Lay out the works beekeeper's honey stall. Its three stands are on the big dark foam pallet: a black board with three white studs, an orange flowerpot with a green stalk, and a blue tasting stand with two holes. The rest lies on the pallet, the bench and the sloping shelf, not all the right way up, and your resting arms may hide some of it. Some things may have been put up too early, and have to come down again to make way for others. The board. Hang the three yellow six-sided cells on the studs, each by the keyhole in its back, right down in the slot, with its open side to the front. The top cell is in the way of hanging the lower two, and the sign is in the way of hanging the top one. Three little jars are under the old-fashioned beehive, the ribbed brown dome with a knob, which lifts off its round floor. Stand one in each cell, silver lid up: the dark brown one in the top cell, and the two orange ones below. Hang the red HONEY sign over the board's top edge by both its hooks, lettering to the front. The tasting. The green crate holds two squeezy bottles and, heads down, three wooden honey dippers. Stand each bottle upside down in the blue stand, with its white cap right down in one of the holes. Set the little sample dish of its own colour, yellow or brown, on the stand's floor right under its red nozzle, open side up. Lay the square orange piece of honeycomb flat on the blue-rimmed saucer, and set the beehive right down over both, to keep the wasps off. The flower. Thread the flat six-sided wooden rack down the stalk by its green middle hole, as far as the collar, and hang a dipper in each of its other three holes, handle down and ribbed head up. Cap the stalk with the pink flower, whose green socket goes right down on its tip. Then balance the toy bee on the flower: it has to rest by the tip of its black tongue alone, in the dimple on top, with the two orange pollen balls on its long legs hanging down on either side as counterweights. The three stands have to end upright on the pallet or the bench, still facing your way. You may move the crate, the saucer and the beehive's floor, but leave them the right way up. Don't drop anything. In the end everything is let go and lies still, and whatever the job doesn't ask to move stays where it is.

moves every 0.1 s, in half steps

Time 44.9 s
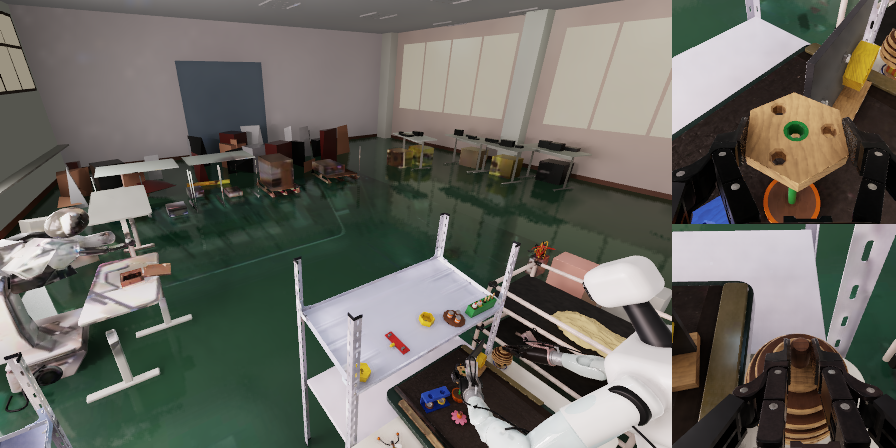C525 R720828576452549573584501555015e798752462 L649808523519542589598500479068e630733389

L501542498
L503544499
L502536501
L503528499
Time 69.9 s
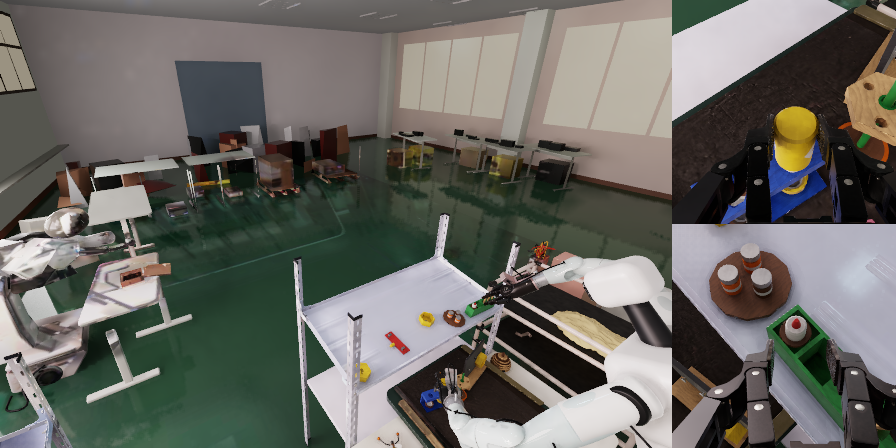C525 R683758581423561520517489598039e788674519 L625816516514549586599499485031e627729393

L505504510508496498490
L505504508507496497490
L504504500
hold
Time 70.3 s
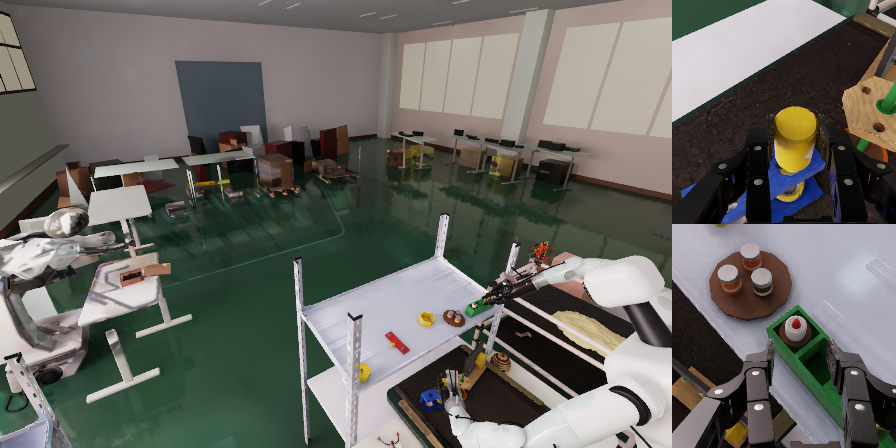C525 R683758581423561520517489598039e788674519 L626817516513546588599498486031e629732394

L494496501
L496498502
L496498502
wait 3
L498502499
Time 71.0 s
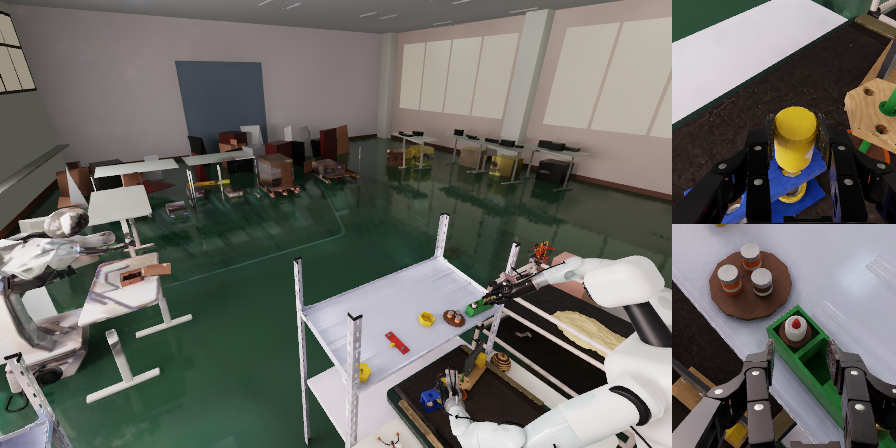C525 R683758581423561520517489598039e788674519 L626816517513546588599498487031e629732394

L498504499
L498508499
L500510500
L502510501
